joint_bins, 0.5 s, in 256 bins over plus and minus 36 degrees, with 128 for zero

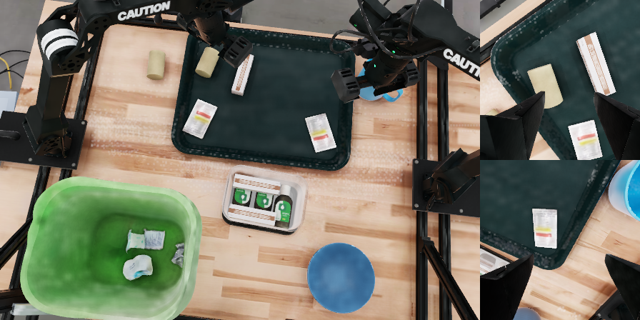R joints -40 91 76 -75 -10 25, 159 -237 159, -12 10 -99, 39 -91 -14, 74. L joints 35 122 106 -65 -2 -22, 259 97 120, 12 -10 -99, -55 -84 2, 48. Camera -222 -1 953, 25 2 -97, 12 -99 1

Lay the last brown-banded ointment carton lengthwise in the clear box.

128 128 128 128 128 128 236 112 176 177 117 118 48 153
